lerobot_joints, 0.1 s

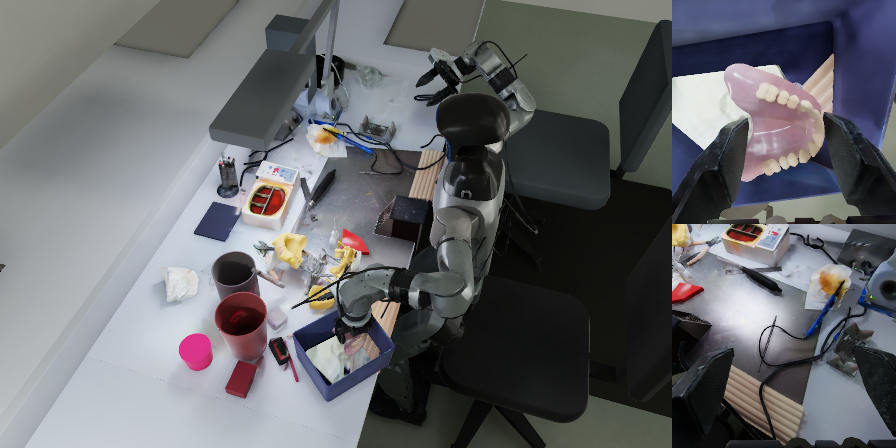R joints 46 -68 -81 -4 43 45 84, 165 -350 233, 69 41 -60, 49 -87 -4, 82. L joints -100 119 -109 -25 -30 47 -60, 159 324 66, 2 -4 -100, -76 -65 1, 49. Camera 12 896 1125, 20 -62 -76, -95 -31 0
{"right_j1.pos": 45.7, "right_j2.pos": -68.0, "right_j3.pos": -81.5, "right_j4.pos": -3.5, "right_j5.pos": 43.0, "right_j6.pos": 45.4, "right_j7.pos": 84.2, "right_grip.pos": 100, "left_j1.pos": -100.3, "left_j2.pos": 118.9, "left_j3.pos": -108.5, "left_j4.pos": -25.3, "left_j5.pos": -30.4, "left_j6.pos": 47.4, "left_j7.pos": -60.5, "left_grip.pos": 60}

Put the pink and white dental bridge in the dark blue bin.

{"right_j1.pos": 45.7, "right_j2.pos": -68.0, "right_j3.pos": -81.5, "right_j4.pos": -3.5, "right_j5.pos": 43.0, "right_j6.pos": 45.4, "right_j7.pos": 84.2, "right_grip.pos": 100, "left_j1.pos": -99.7, "left_j2.pos": 117.7, "left_j3.pos": -110.7, "left_j4.pos": -23.0, "left_j5.pos": -32.0, "left_j6.pos": 46.1, "left_j7.pos": -57.6, "left_grip.pos": 8}
